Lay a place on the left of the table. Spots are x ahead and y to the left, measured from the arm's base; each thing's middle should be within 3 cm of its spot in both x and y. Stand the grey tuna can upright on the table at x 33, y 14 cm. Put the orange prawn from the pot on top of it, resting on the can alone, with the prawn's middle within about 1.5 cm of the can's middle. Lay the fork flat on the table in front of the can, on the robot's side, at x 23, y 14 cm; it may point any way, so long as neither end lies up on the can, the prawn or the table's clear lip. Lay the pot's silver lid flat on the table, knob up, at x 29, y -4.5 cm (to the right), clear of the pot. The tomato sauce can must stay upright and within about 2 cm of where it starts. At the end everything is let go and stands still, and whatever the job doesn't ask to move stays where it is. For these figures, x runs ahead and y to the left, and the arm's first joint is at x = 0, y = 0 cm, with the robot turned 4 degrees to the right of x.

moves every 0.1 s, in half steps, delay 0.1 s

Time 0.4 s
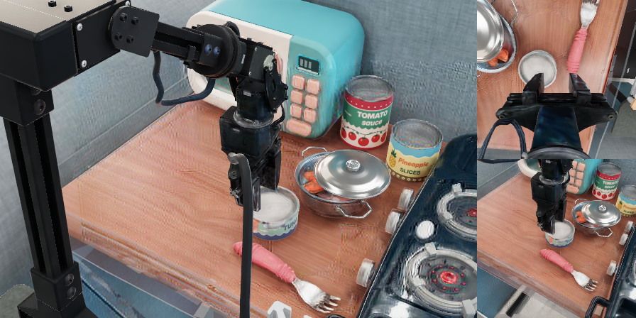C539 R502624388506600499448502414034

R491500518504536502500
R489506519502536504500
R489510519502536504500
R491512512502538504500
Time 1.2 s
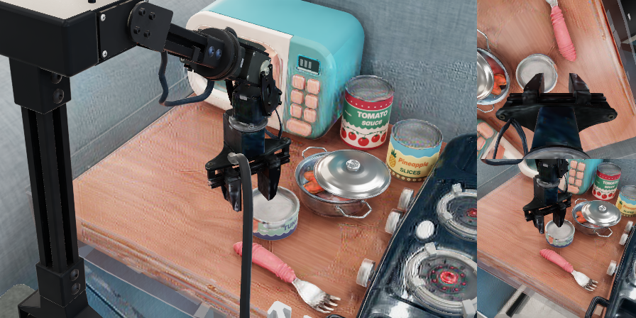C539 R501628390502600496411500455034

R492508510502522502500
R496510504502512502500
R498512500
R500508500
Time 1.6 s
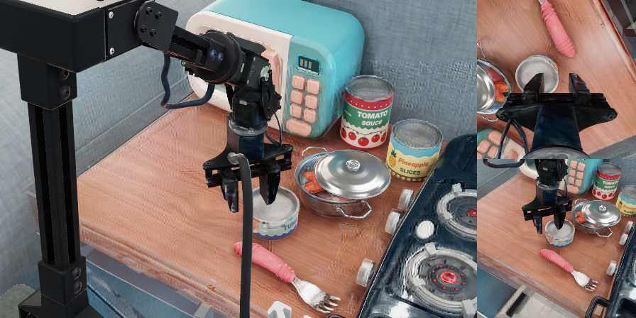C539 R501630391502600497406501467034

hold
R498500502
R496500504
R496498504
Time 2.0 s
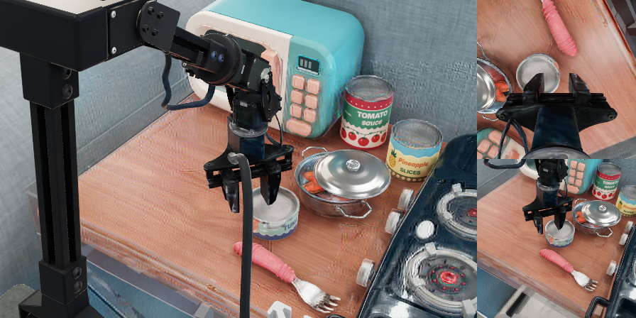C539 R501630392502600498406501467034

hold
hold
R496504502
R492510502
R492510500
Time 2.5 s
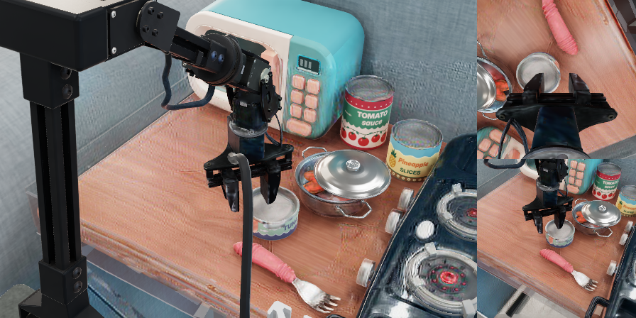C539 R501631392502600499406502467034

R492514498
R494516500
R494516500
R494516498
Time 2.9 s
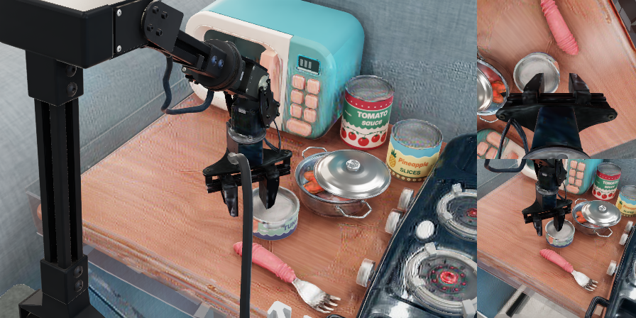C539 R500633392502600500406502467034

R494516496
R494514498
R496514500
R496518498
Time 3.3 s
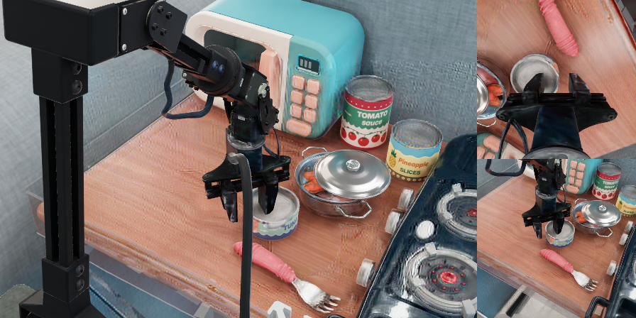C539 R500635392502600500405502467034

R500500500500500500500
R500500500
R498506498
R498504498
R498504498498500500466
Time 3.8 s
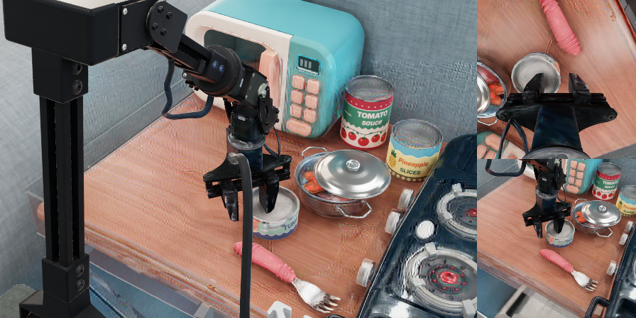C539 R500635393503600501405503468034

R498504498498500500466
R498504498498500502481
R498506496498500502495
R498506496498500502495
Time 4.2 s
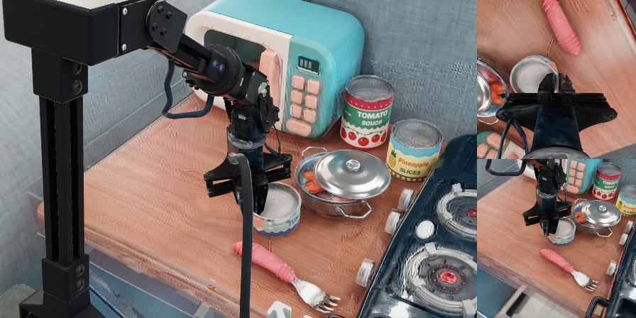C539 R501635393503600501405503468006

R496506496498500502495
R496494496496502502495
R496484496494502504495
R498464498
R500446500
R502420506
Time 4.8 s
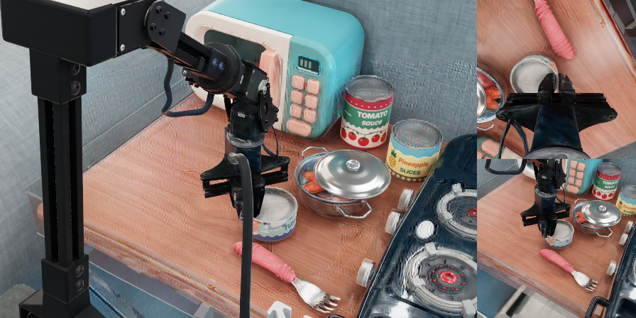C539 R499634391500600496405499468005

R504400510
R502438510506500498495
R502484508506500498495
R500506502
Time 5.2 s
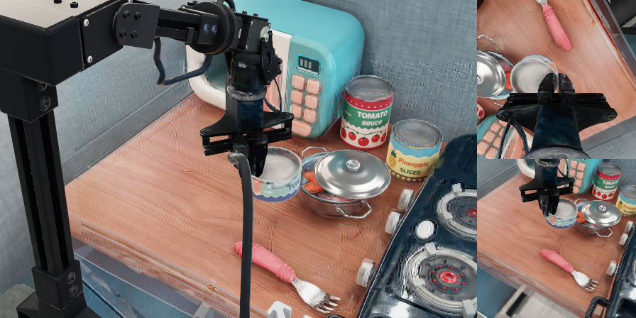C539 R500619392501600497405500468005

R500512500
R500514502
R500512500
R498506498
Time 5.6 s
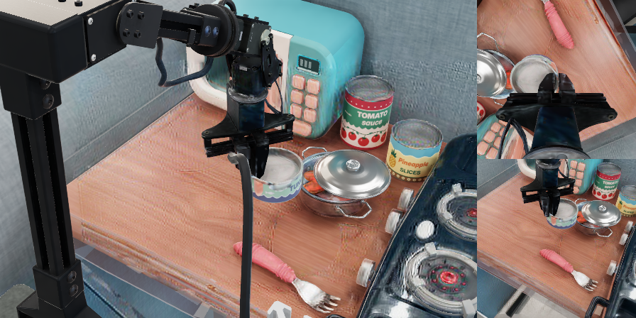C539 R500621393502600498405501468005

R496504498
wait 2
R475502515500496502496
R451502532500492502496
R438500545500488500496
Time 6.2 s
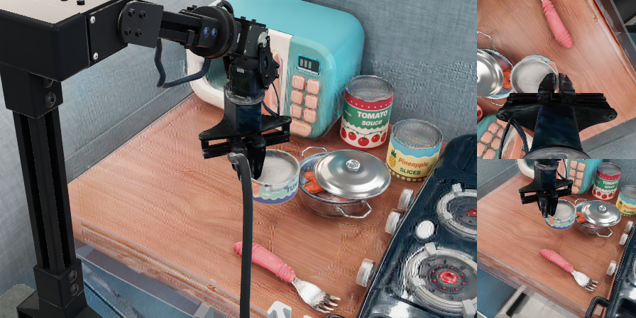C539 R498622394501600498405500468005

R432500547500484500495
R436498547502484500496
R436500547502484500496
R434506549500484500496
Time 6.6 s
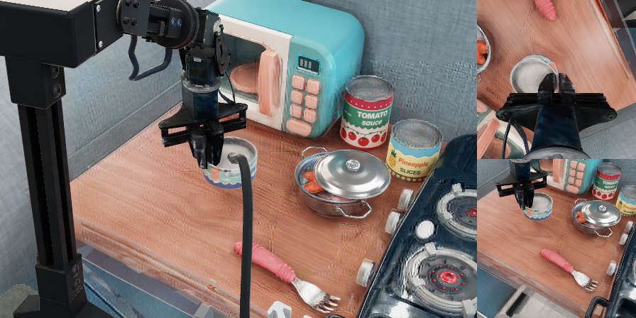C539 R487623402501600498408500461005

R436508547500484500496
R450524534500484500496
R465532526500486500496
R473534517500488500496
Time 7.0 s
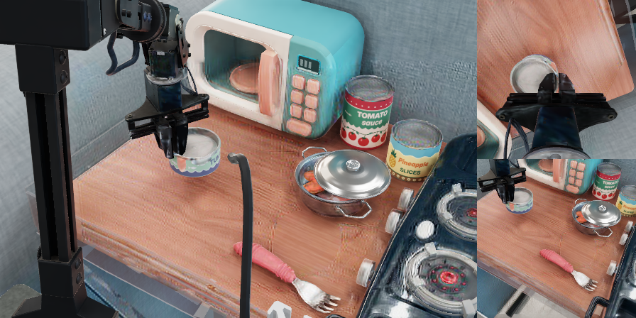C539 R476626409501600497412499452005

R479526517500490500496
R488514511
R492512508502496500496
R494512508502494500496
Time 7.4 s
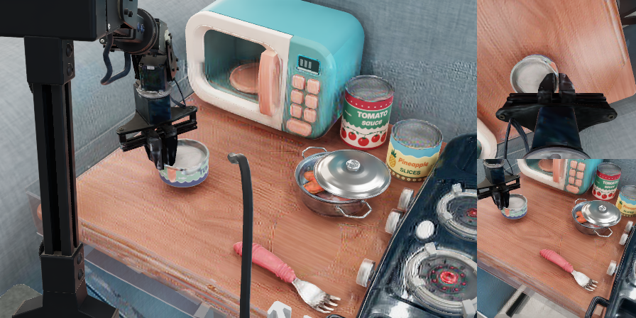C539 R473631410500600496414498449005

R494514506502494498496
R494514504
R494512504500496500496
R500512502
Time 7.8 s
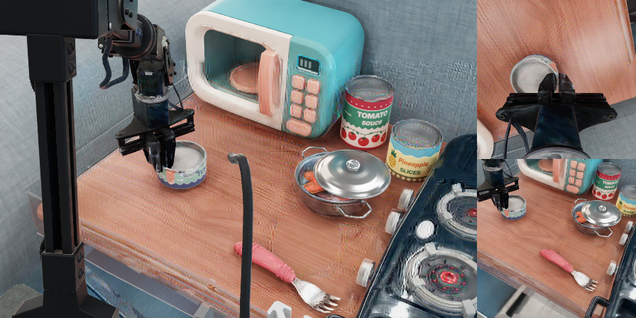C539 R472634412501600498415499447005

R504512498
R504508498
R504504500500498500518
R502504498500498500518
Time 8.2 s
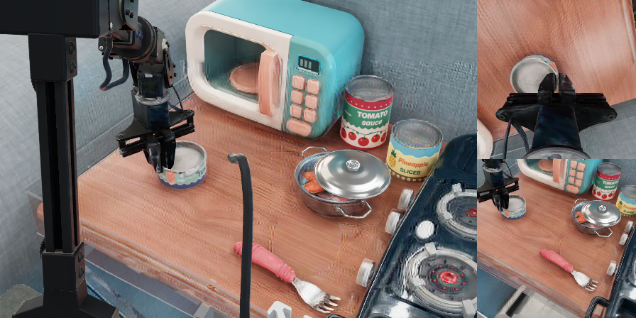C539 R472634413501600499416500446007

R500504500498498500512
hold
hold
hold
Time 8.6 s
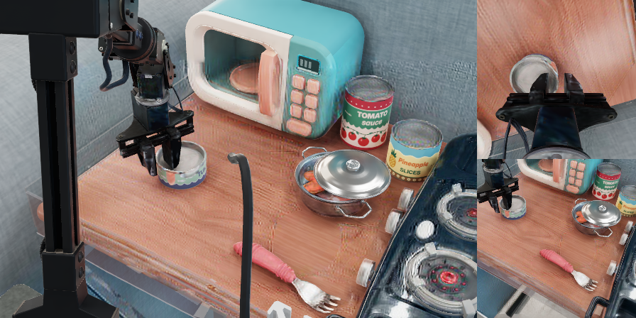C539 R472635413501600500417500445021

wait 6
R506472492
R509440488
R527438473504500500521
R542446462508498498521
R552456452504498498511
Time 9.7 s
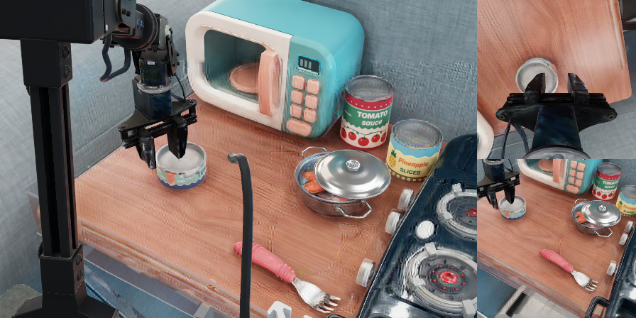C539 R475628409501600498419499442036

R554472445502496500500
R555482443504496500500
R557488441504496500500
R540490462
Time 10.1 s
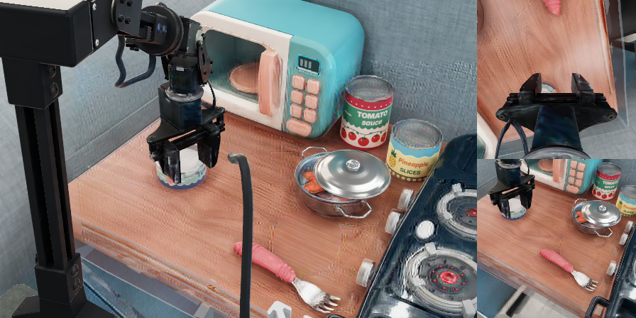C539 R484625398500600496423498436042

R538490464506500498500
R546492454504492498500
R551492444504494500500
R538490464
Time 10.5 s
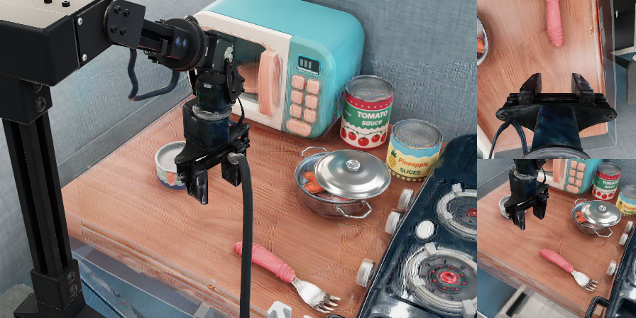C539 R492625389500600496428497430042

R538494462504504498500
R542498454504494498500
R544498450504496500500
R538498460
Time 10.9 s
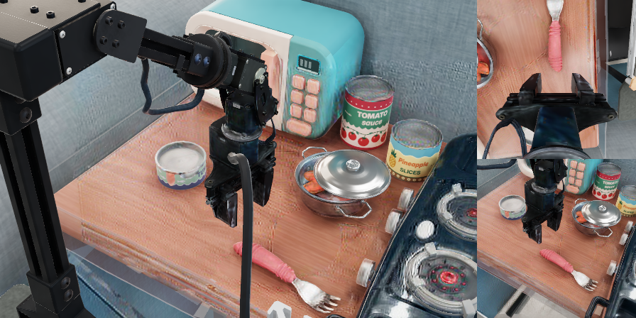C539 R499625381500600496433497426042

R529506471504504498500
R519514477
R513514481502502498500
R511512485
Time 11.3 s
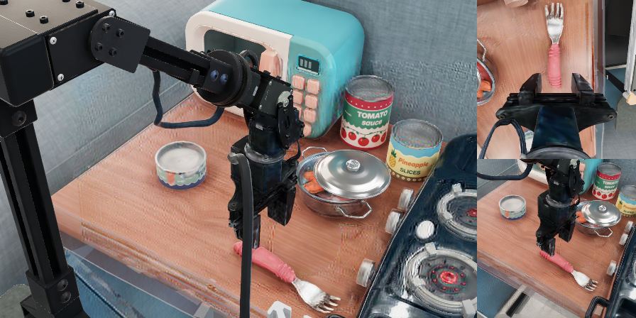C539 R504627376500600498434499425042

R509510488502500500500
R507510488
R508508490
R502508496
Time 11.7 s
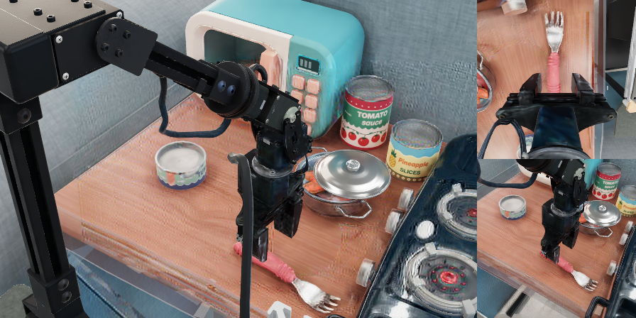C539 R506630374501600498435499424042

R500510502
R498508504
R498502500
hold
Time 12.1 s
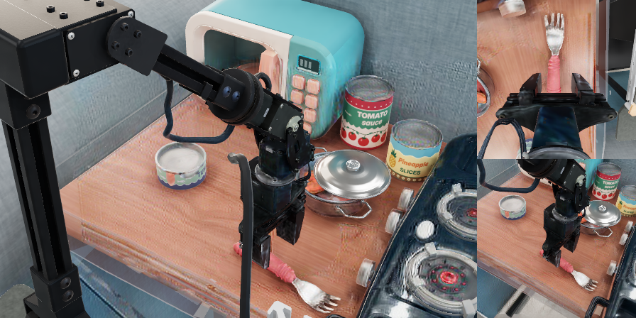C539 R506632374500600498435499424042

hold
hold
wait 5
R502516504500496500500
R504532508500492500500
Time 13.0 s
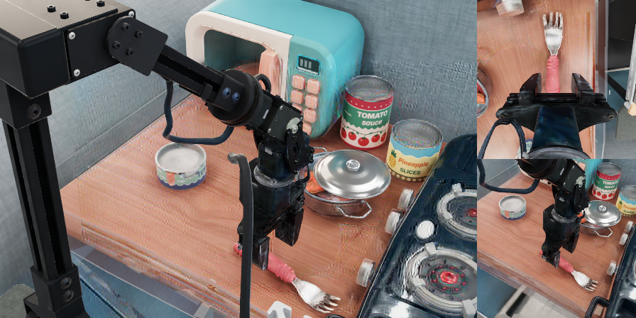C539 R506632374501600499434499425042

R502536504498494500500
R498536498
R498526496
R498520496
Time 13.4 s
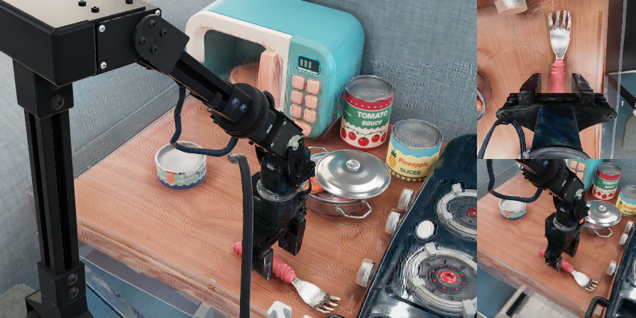C539 R507638375501600499435500424042

R498512498498498502460
R500506498498498502460
R500504498498498500473
R498502500498498500479
